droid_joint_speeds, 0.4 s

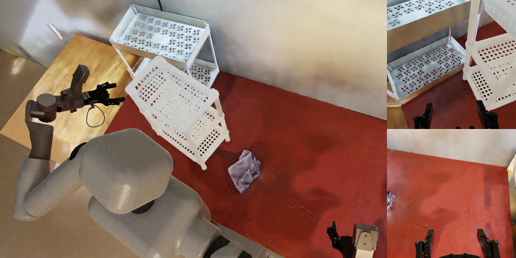R joints -55 29 80 -127 32 42 68, 254 -440 258, 74 31 -60, 38 -93 -2, 70. L joints 62 30 -78 -126 -41 34 -61, 263 454 259, 78 -31 -54, -38 -93 -2, 70. Camera 0 -347 1240, 25 41 -88, 57 -80 -20

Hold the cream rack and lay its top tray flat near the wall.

[0.00, 0.00, 0.00, 0.00, 0.00, 0.00, 0.00, 0.00, 0.00, 0.02, 0.53, 0.35, -0.03, -0.85, -0.13, 0.00]
